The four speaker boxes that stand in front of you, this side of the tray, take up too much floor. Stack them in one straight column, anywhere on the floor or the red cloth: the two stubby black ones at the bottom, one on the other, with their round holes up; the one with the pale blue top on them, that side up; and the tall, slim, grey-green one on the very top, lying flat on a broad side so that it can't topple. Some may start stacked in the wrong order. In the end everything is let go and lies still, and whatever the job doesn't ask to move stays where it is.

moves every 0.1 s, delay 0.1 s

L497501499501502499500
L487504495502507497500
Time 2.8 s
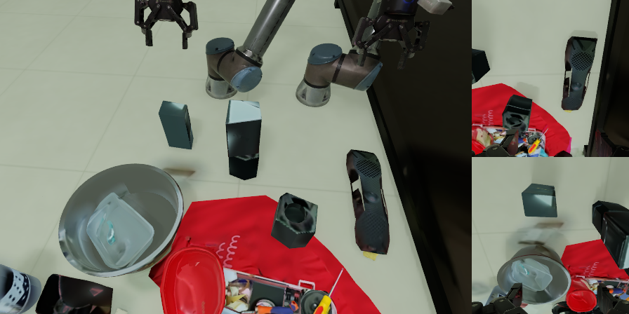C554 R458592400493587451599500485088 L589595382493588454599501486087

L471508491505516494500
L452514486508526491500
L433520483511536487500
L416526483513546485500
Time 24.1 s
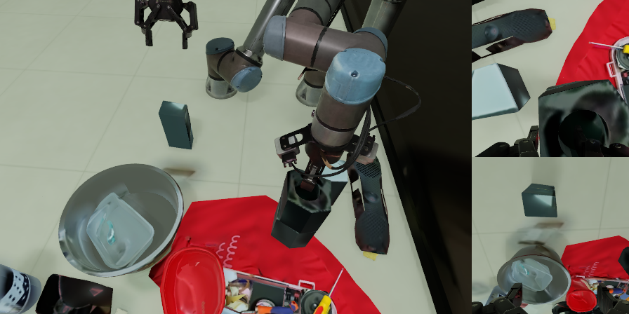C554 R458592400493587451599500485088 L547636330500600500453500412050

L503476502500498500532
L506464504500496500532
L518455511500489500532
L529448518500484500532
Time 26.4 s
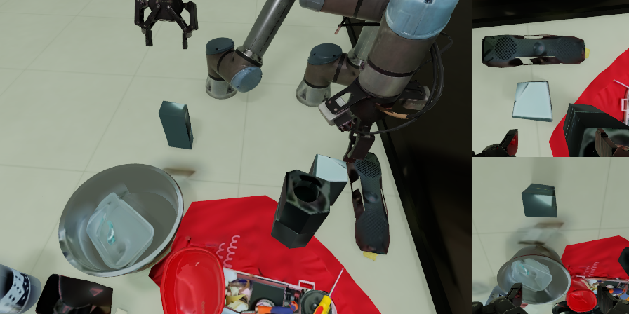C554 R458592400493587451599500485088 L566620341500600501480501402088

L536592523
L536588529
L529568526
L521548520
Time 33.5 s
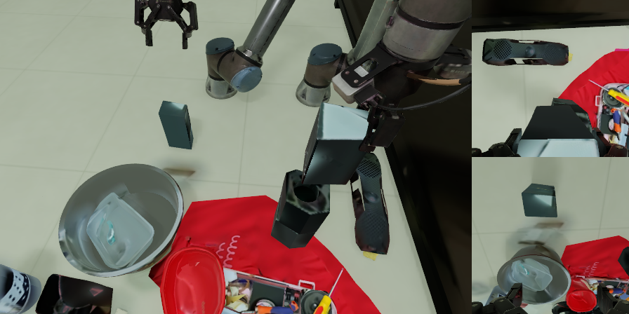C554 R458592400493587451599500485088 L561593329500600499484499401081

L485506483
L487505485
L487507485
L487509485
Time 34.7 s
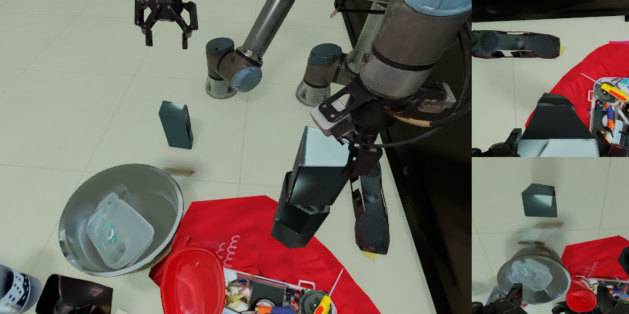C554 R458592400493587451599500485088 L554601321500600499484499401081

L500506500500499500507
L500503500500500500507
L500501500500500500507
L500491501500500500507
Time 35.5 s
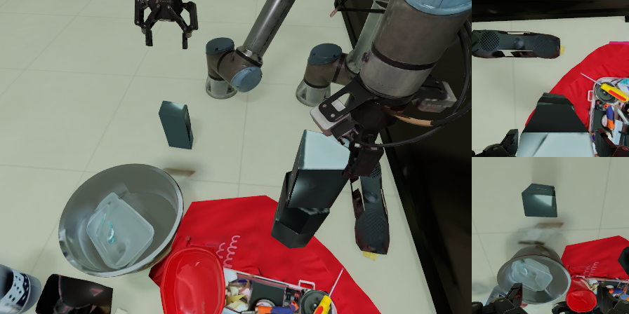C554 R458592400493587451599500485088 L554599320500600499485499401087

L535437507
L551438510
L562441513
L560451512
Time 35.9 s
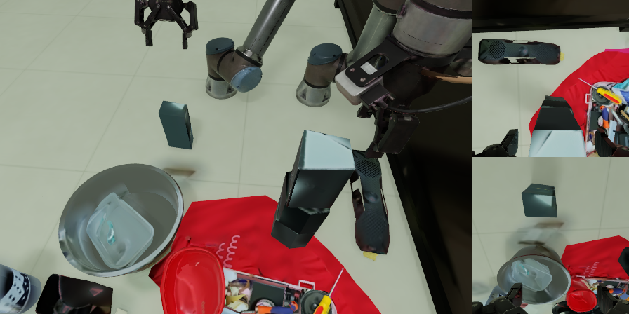C554 R458592400493587451599500485088 L560584322500600499485499401087

L555460511
L539473508
L525483506
L514491503
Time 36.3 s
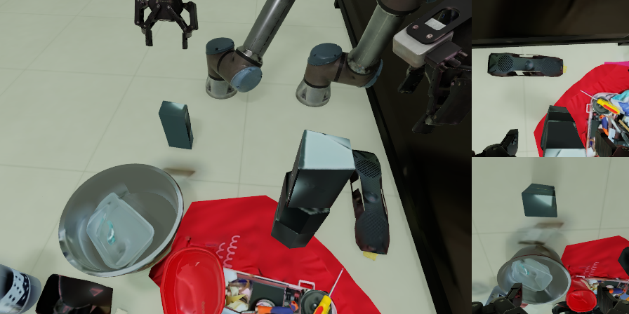C554 R458592400493587451599500485088 L573574324500600499485499401087

L507496502
L504499501
L502500500
hold
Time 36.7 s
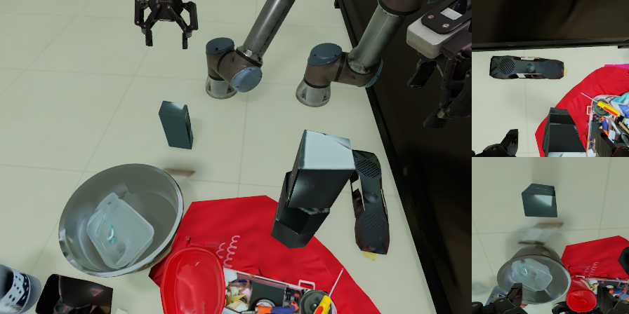C554 R458592400493587451599500485088 L576572325500600499485499401087

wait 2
R499501500500499500500
R498505500502497502500
R496512500503493503500
R493520501506488505500
R491529501508482508500
R489536501510477510500
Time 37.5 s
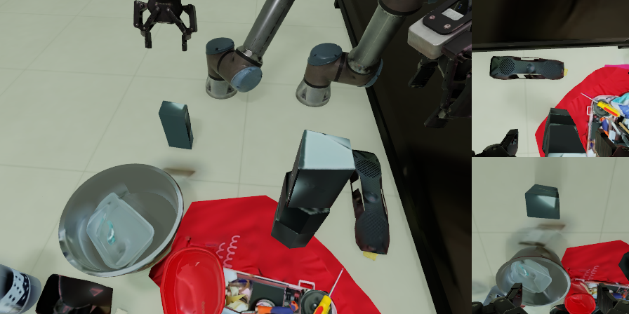C554 R457595400493588453599502490088 L576572325500600500485500401087

R487543502512472511500
R487549503514467512500
R486554505516463512500
R487558506517459512500
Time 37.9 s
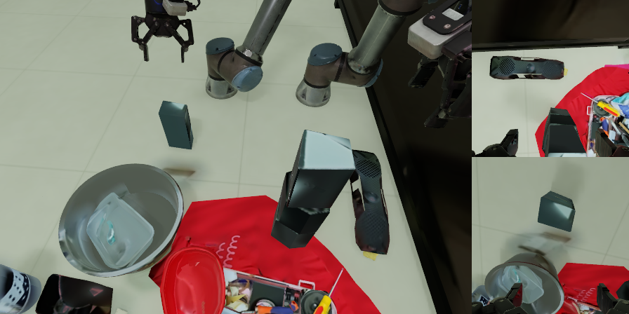C554 R454604401495592460599511512088 L576572325500600500485500401087

R488561508517457512500
R489563510517455511500
R490563511517453510500
R492562513517453508500
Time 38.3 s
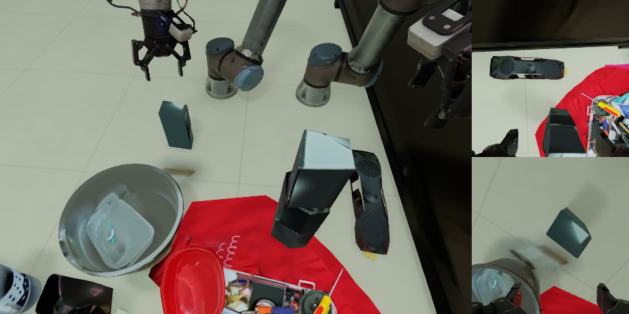C554 R451618402497596472586517547088 L576572325500600500485500401087

R493560514517453507500
R495557515516455506500
R497553515515457504500
R498549515514460503500
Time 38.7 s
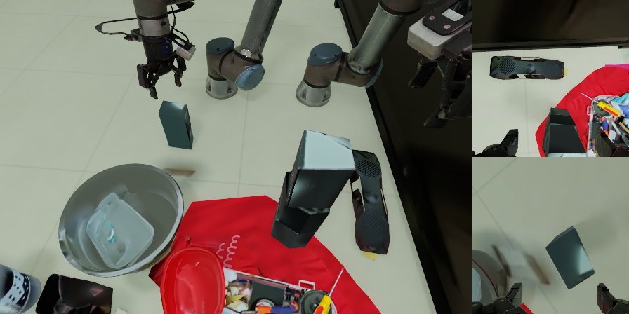C554 R449633405499599485561513579088 L576572325500600500485500401087

R499543514513464502500
R499537512511469501500
R500529510509475501500
R500521508506482500500
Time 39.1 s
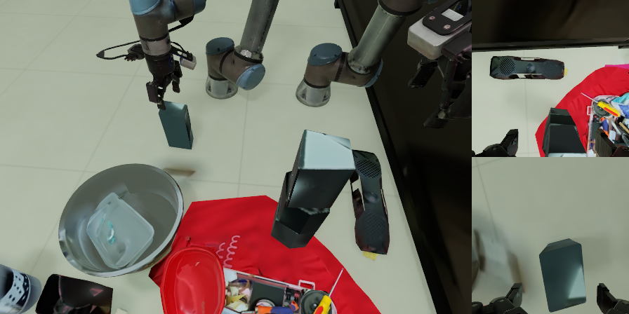C554 R449643409500600496534504594088 L576572325500600500485500401087

R500514505504488500500
R500508503502493500500
R500505502501496500500
R500502501
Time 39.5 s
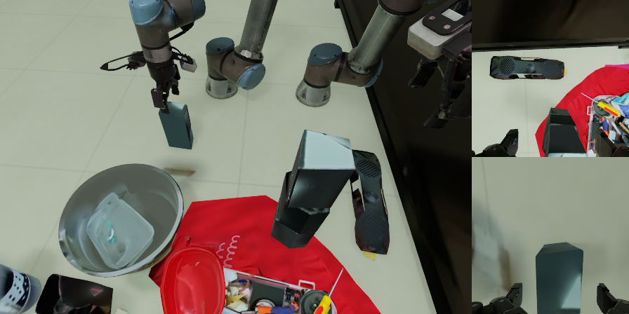C554 R448647410500600500522500598088 L576572325500600500485500401087

hold
hold
hold
R500507500
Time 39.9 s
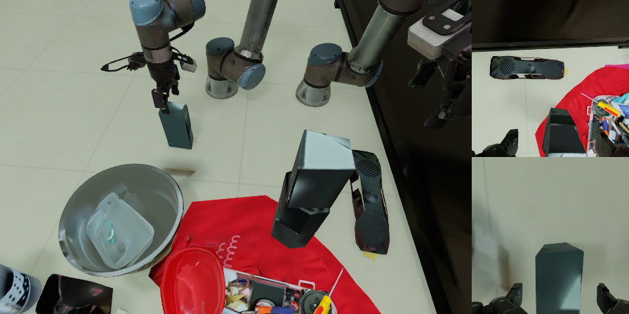C554 R448648410500600500521500598088 L576572325500600500485500401087

R499513501501501500500
R499515501
R499518501
R500520500
R500519500
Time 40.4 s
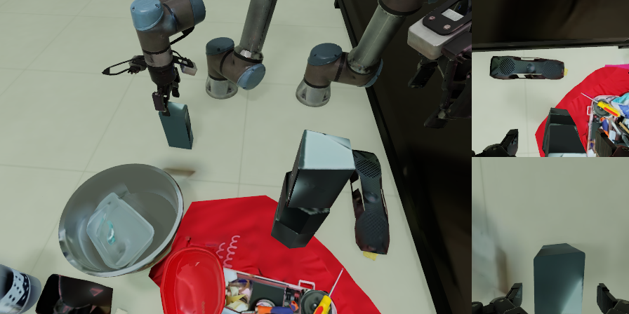C554 R448651411500600500521500598088 L576572325500600500485500401087

R500520500
R500520500
R500519500
R501518500
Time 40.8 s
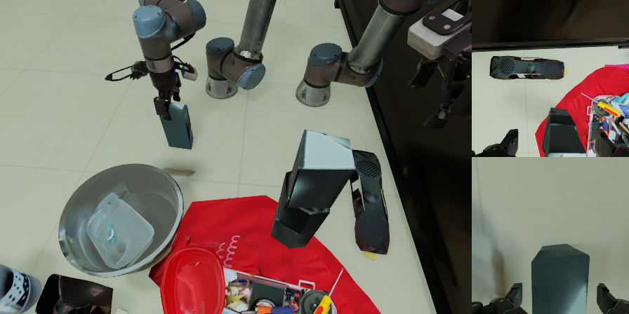C554 R448655411500600501521499598088 L576572325500600500485500401087

R501514500
R501512500
R500507500500500500460
R500504500500500500460
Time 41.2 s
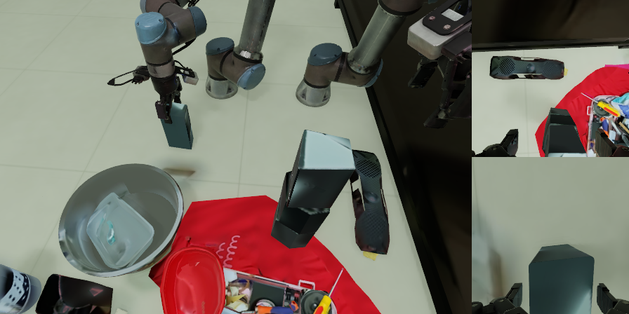C554 R448659411500600501522499598088 L576572325500600500485500401087

R500502500500500500460
hold
R500501500500500500460
R500501500500500500460
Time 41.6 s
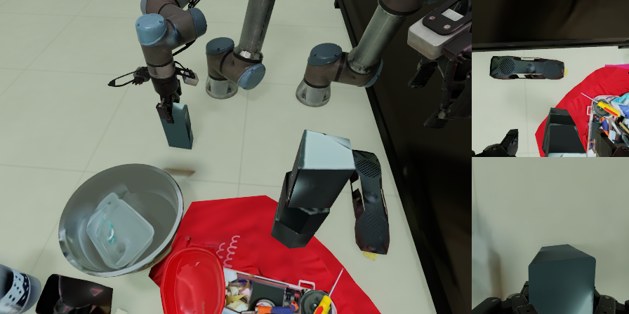C554 R448660411500600501522499598064 L576572325500600500485500401087

R500493500500500500460
R501484500500500500460
R506469495494499501490
R511454489488499502490
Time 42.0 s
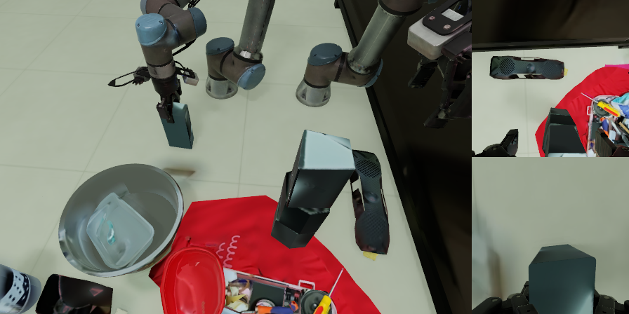C554 R448659411500600501521499598064 L576572325500600500485500401087

R523442479480498503490
R533434472475498504490
R543431465471498505490
R537446471476498504490
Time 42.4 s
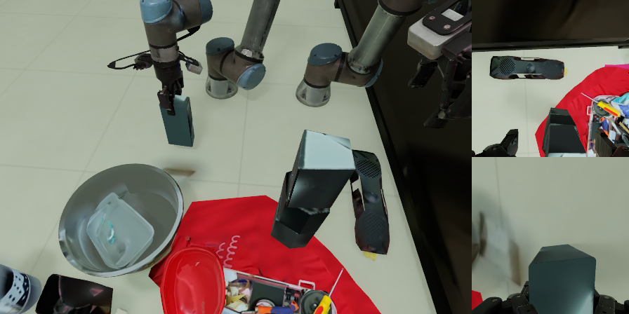C554 R453647407498599487520513597064 L576572325500600500485500401087

R541445467475498505490
R545446465474498505490
R551443460471498505490
R557439456468498505490
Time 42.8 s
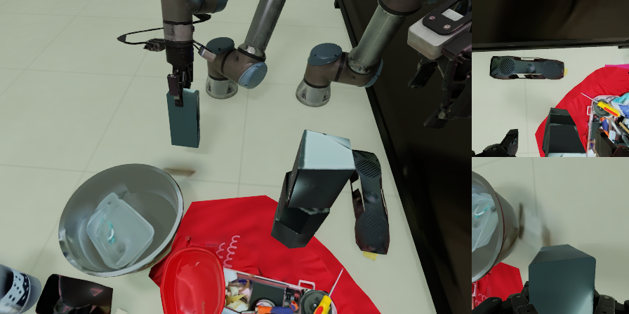C554 R463633398494594466518534592064 L576572325500600500485500401087

R546452466475498504490
R548452465474498504490
R550451463474497504490
R555447459471497505490
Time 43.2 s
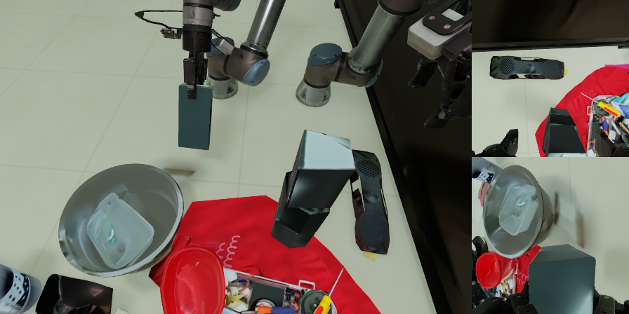C554 R475621389491583446514555582064 L576572325500600500485500401087

R561443455468497505490
R548455465475498504490
R550454464474498504490
R552453463474498504490
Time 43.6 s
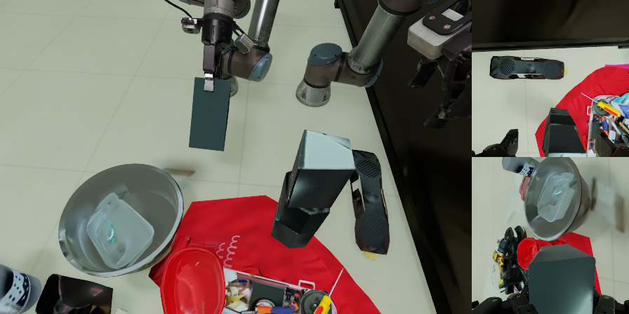C554 R487609379489568427510573567064 L576572325500600500485500401087

R557449458471497504490
R562446455468497505490
R549457465475498503490
R551454464474498503490
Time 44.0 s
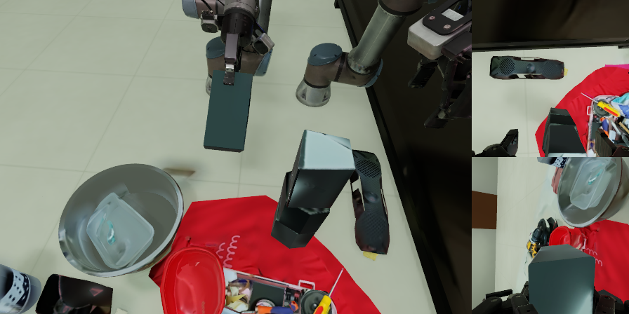C554 R500598369488549414505587549064 L576572325500600500485500401087

R553453463473498503490
R558448459470498504490
R562446456469497505490
R549458466475498504490
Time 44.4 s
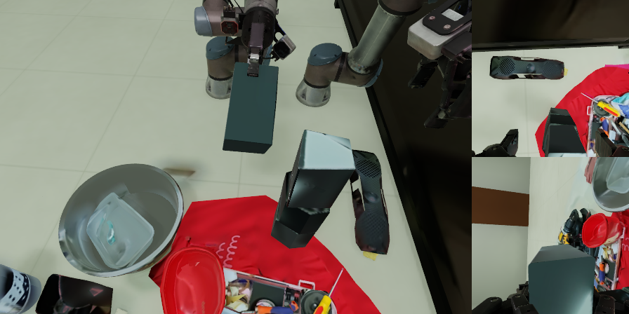C554 R512587360489529405501596529064 L576572325500600500485500401087

R550458466475498504490
R543464471478498503490
R541466472480498503490
R530474480485499502490
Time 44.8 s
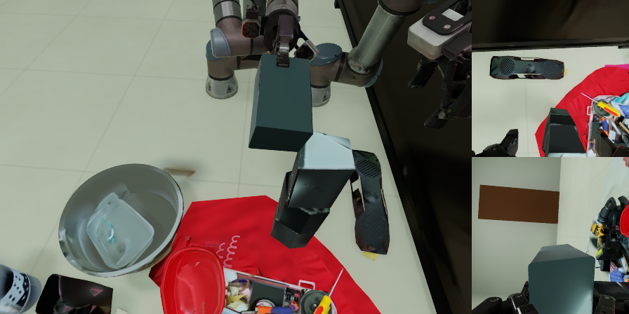C554 R524577351490508401497600508064 L576572325500600500485500401087

R520483487490499501490
R511489493494500500490
R506494497497500500490
R503496498
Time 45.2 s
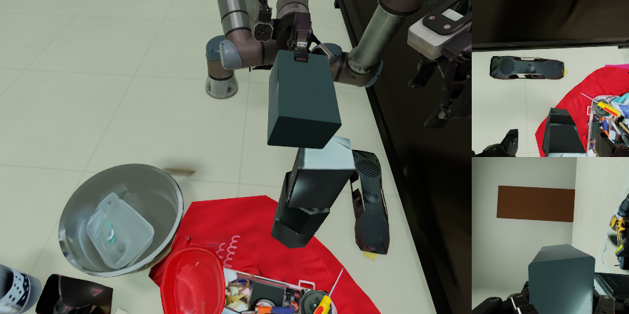C554 R530572347490498400496600498064 L576572325500600500485500401087

R502497499
R501497500
R501497500
R501497500
R501497500
R500497500
R500498500
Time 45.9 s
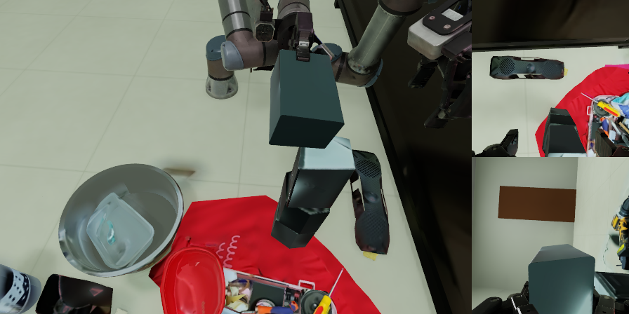C554 R530572347490497401496600498064 L576572325500600500485500401087

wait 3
R505500496
R510501493
R513501490
R516503488
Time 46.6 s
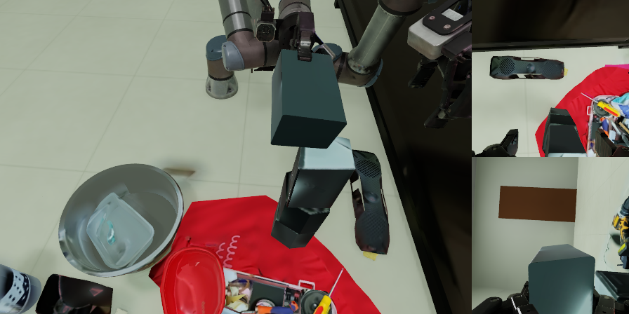C554 R531572346490497401496600497064 L576572325500600500485500401087

R517504487
R519505487
R519505487
R519506487
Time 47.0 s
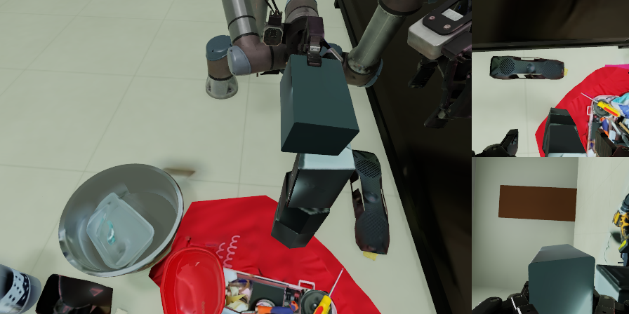C554 R535572343490497401496600497064 L576572325500600500485500401087

R519507486
R518509486
R517509487
R516511488
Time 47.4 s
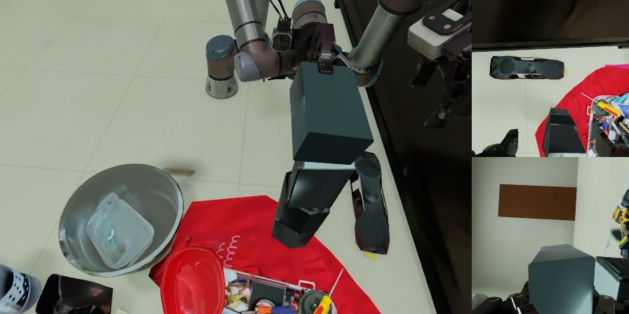C554 R540574340490497401496600497064 L576572325500600500485500401087

R515513489
R515515489
R512519491
R510521493
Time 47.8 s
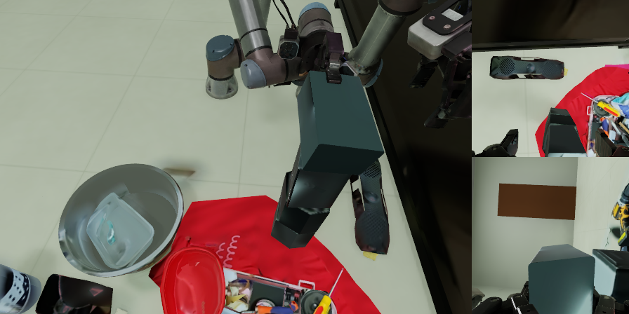C554 R543577337490497401496600497064 L576572325500600500485500401087

R507518496
R504517498
R502517499
R501515500
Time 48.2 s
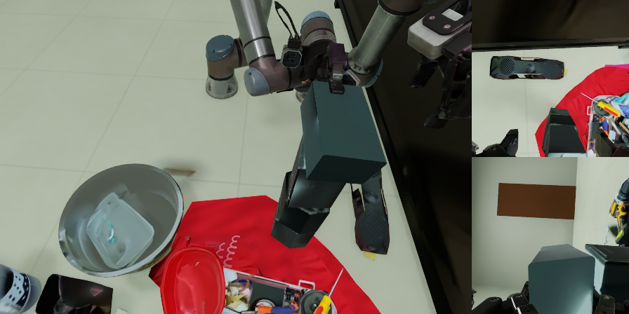C554 R545581336490497401496600497064 L576572325500600500485500401087

R500514500
R500511500500500500524
R500508500500500500524
R500506500500500500524
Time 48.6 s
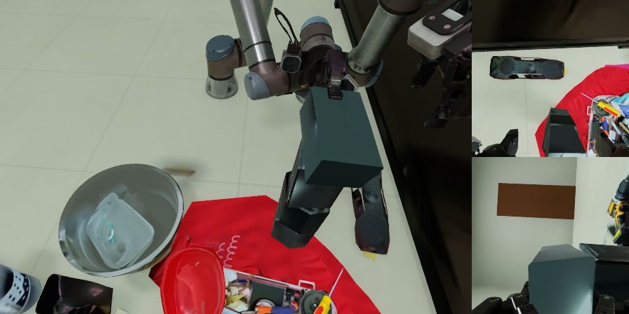C554 R545584336490497401496600497064 L576572325500600500485500401087

R500504500501500500524
R500503500501500500524
R500503500501500500510
R501503505
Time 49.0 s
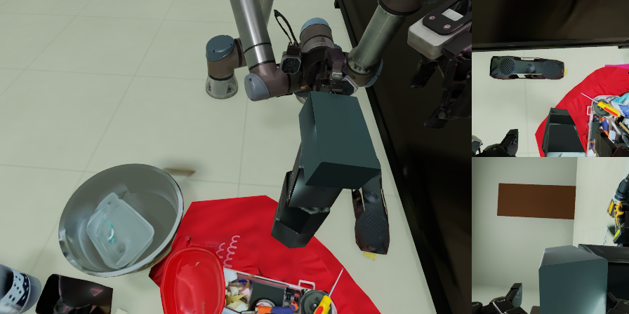C554 R545584336490496401496600497088 L576572325500600500485500401087

R501503511
R501502513
R501502515
R501501516
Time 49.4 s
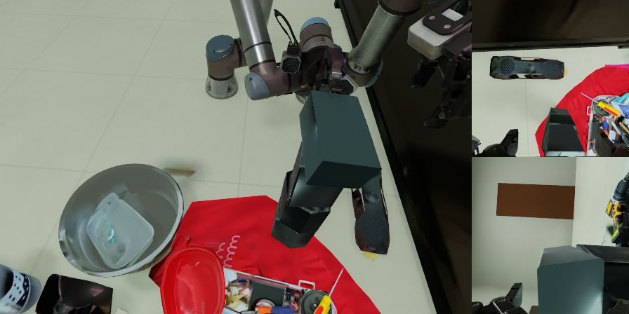C554 R546585337490497401496600497088 L576572325500600500485500401087

R501501516
R501501515
R501501514
R501501513
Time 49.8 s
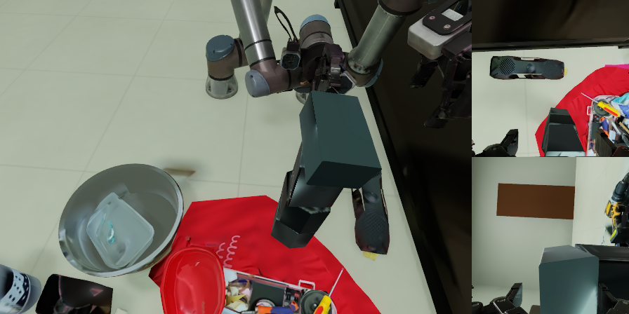C554 R546585341490497401496600497088 L576572325500600500485500401087

R501501512
R501501511
R501502509
R501502508
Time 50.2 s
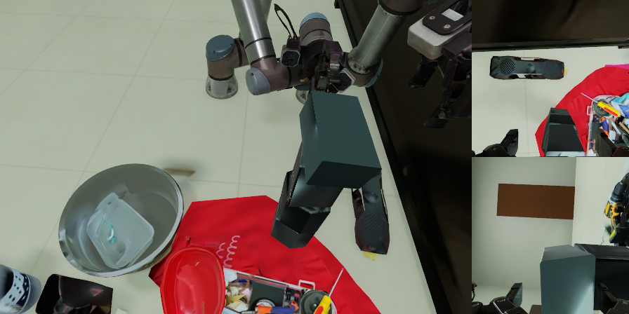C554 R546585343490497401496600497088 L576572325500600500485500401087

R500501508
R500501507
R500501507
R500501507
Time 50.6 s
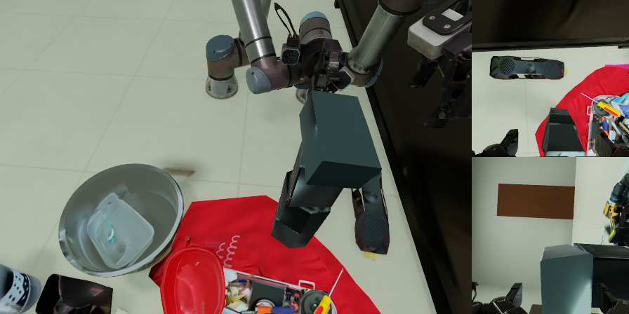C554 R546585345490497401496600497088 L576572325500600500485500401087

R500501506
R500501506
R500501505
R500501505
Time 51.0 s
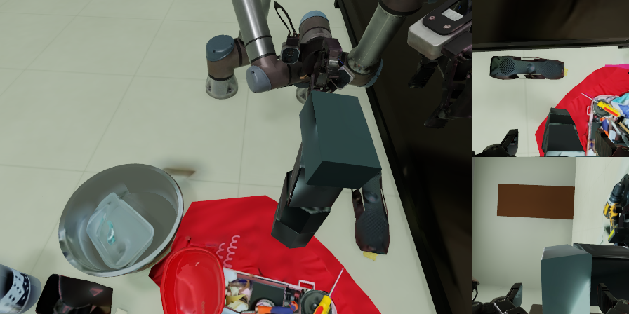C554 R546585346490497401496600497088 L576572325500600500485500401087

R500501505
R500501505
R500501505
R501501505
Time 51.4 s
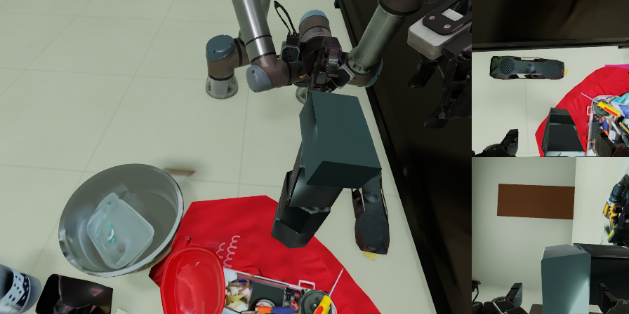C554 R547585347490497401496600497088 L576572325500600500485500401087

R501501505
R501501505
R500501504
R500501503
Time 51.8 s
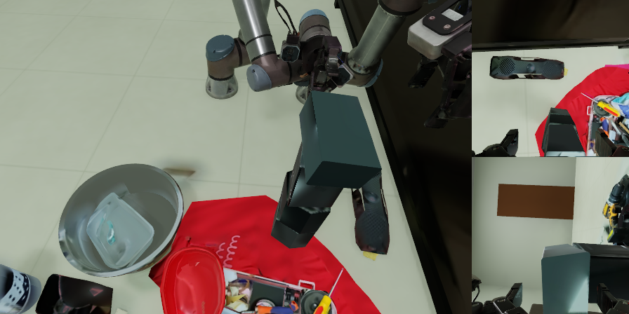C554 R547585348490497401496600497088 L576572325500600500485500401087

R500501502
R500501502
R500501502
hold
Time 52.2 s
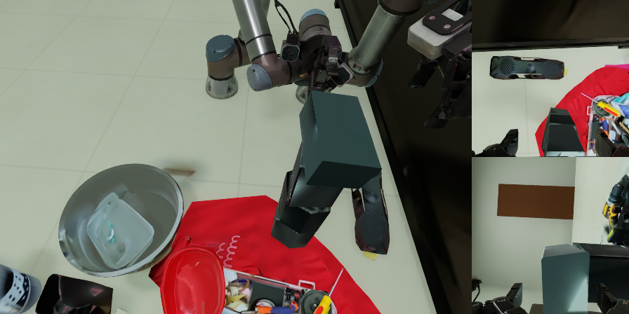C554 R547585349490497401496600497088 L576572325500600500485500401087

hold
hold
hold
hold
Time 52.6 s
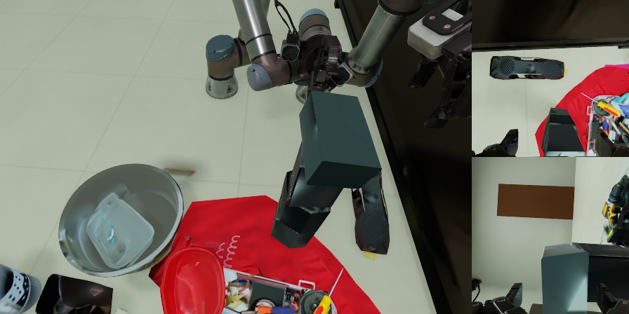C554 R547585349490497401496600497088 L576572325500600500485500401087

hold
hold
hold
hold
